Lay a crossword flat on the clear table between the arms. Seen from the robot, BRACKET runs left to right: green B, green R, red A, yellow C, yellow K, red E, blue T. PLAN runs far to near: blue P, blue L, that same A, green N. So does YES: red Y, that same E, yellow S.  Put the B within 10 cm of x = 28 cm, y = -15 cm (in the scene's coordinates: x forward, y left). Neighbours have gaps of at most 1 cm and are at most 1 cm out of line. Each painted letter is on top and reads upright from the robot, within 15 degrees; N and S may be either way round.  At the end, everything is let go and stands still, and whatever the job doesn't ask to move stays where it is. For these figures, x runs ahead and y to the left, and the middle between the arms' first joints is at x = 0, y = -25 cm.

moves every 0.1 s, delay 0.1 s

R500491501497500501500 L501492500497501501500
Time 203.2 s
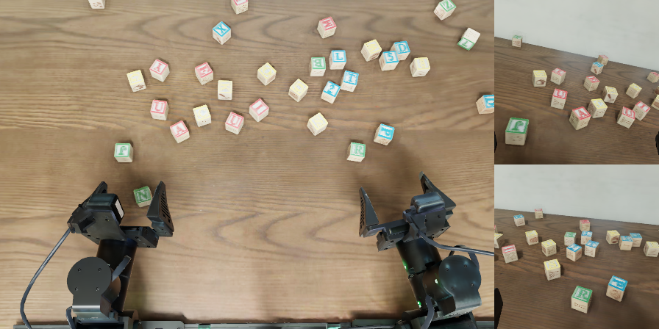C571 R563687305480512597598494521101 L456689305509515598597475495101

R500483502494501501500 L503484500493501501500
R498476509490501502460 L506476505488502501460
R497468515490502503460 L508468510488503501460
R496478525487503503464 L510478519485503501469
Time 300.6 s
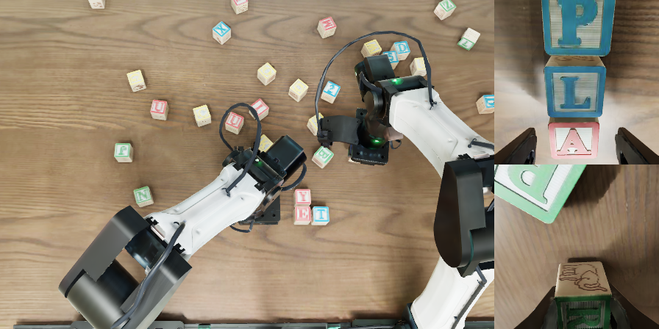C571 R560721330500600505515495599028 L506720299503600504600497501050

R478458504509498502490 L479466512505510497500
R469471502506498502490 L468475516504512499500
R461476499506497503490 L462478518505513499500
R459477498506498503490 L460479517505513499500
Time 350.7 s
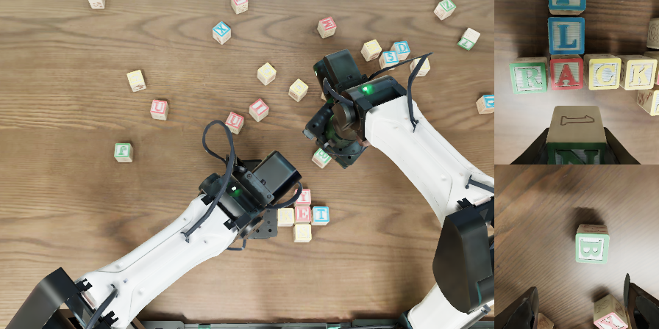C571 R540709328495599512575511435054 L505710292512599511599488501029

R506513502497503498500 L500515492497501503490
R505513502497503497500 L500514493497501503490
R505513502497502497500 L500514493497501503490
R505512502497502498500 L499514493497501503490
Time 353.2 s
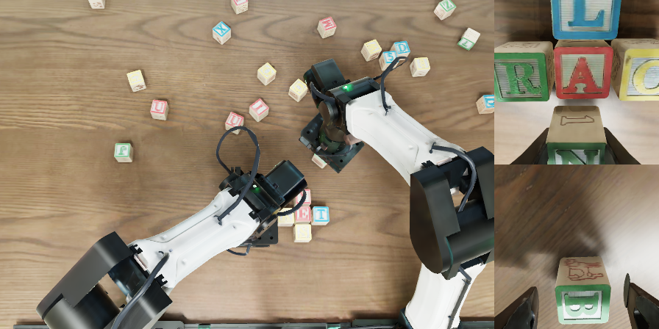C571 R542725329502600501574499432054 L504723288501600500600499501029

R500505497 L502507501
R501504496 L502507502499500501490
R501504495 L500507501
R501504495 L500507502
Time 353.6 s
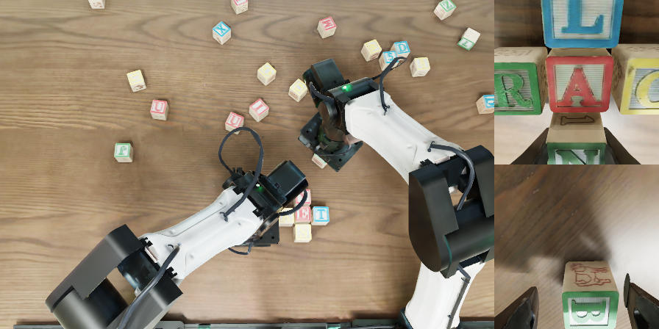C571 R542725330502600502574500432054 L504725288500600498600500501029

R501504495 L502505505501500501490
R501504495 L501503504
R501504495 L500501503
R501503495 L501499503
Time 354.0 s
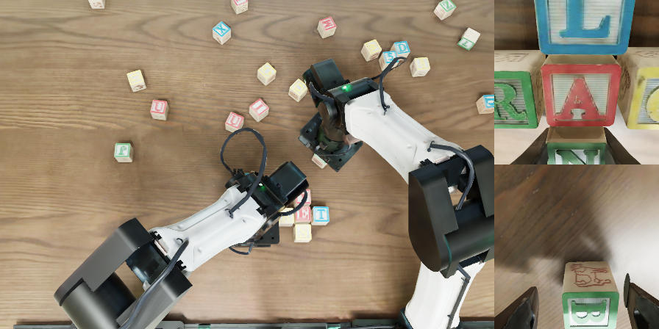C571 R542725330502600502574500432054 L505727288499600497600501501029

R501503496 L501499503
R500501498 L501499503
R500501498 L501499503
L501499503
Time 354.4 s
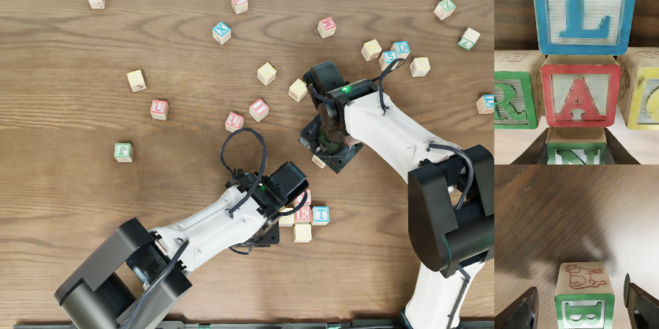C571 R542726329502600501574499432054 L505727288499600497600501501029

L501499503
L501499503
L501499503
L501499503
L501498503
L501498502
L501498502
L502498502
L502499502
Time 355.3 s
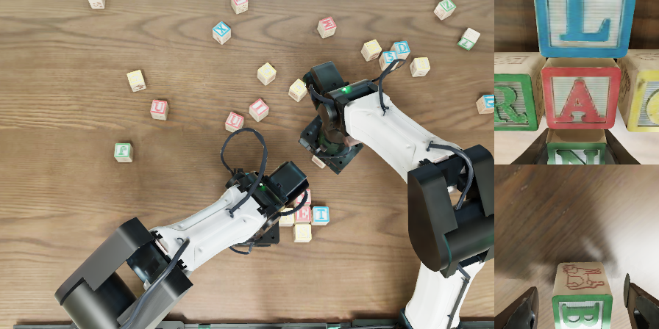C571 R542726329502600501574499433054 L505727289499600498600501501029

L501499501
hold
hold
R500499501499500500460 L500500500500500500523
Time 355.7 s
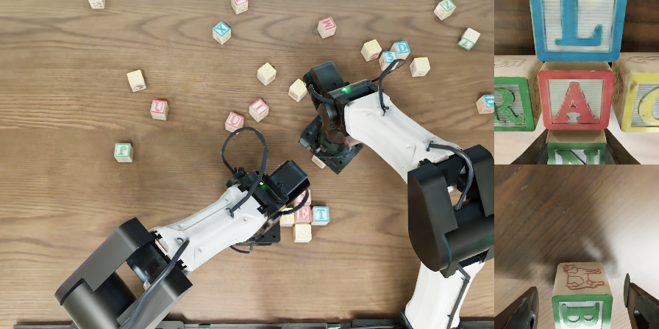C571 R542726329502600501574499433054 L505727289499600498600501501029

R500499501499500500460 L499500500500500500523
R499499501500500500480 L499500500500500500516
R499499502500500500484 L500500500
R499499501500500500484
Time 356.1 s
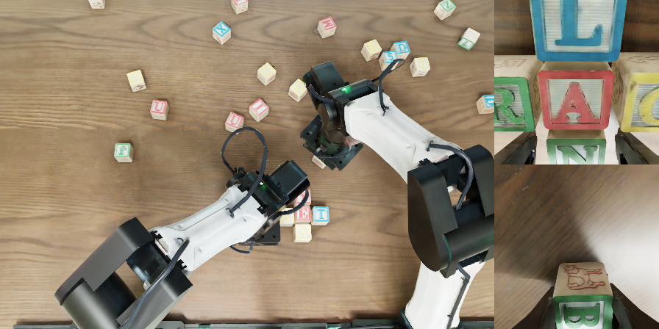C571 R542726329502600501574499433030 L505727289499600498600501501050

R499499501500500500484
hold
R499499502
R499487502502501501490 L500491500502500498500
R499475502505501502490 L500481500503500496500
R499462504509501503490 L500469500506500494500
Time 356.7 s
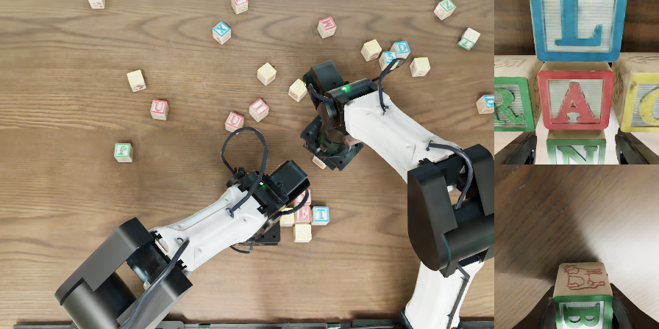C571 R542726328503600499574497433030 L505727289499600499600501501050

R498448506513500505490 L501460501508500491500
R497455506512477503490 L492468508506492493500
R498470505509453499490 L482479513503484496500
R499485503506443496490 L470488518501480499500
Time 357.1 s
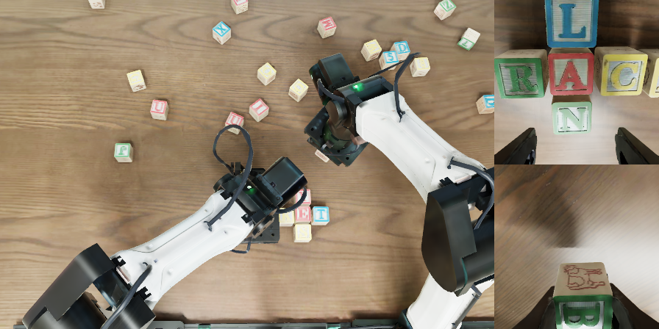C571 R542716329500600507580504440030 L505717291506600505600494504050

R499489502505441495490 L464488521501480500500
R499489502505442496490 L461487522502482500500
R500489501504458497490 L473489514502488500500
R500489501504459497490 L473489512502488500500
